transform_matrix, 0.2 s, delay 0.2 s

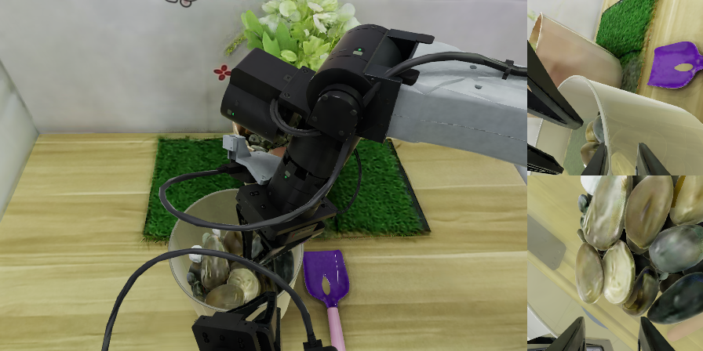R 151 77 160, -25 34 -91, 48 -77 -42, 34. L 90 70 142, 79 -45 -43, -56 -23 -79, 19. Camera -38 96 557, 61 -5 -79, -5 -100 3
right matrix: 0.842 0.477 -0.253 0.151 0.539 -0.770 0.341 0.077 -0.032 -0.423 -0.906 0.160; gripper: 0.034
left matrix: -0.257 -0.563 0.785 0.090 -0.865 -0.227 -0.447 0.070 0.430 -0.794 -0.429 0.142; gripper: 0.019

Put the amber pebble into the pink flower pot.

right matrix: 0.918 0.311 -0.247 0.144 0.390 -0.822 0.415 0.093 -0.074 -0.477 -0.876 0.159; gripper: 0.035
left matrix: -0.257 -0.547 0.797 0.093 -0.875 -0.217 -0.432 0.073 0.409 -0.809 -0.423 0.141; gripper: 0.015
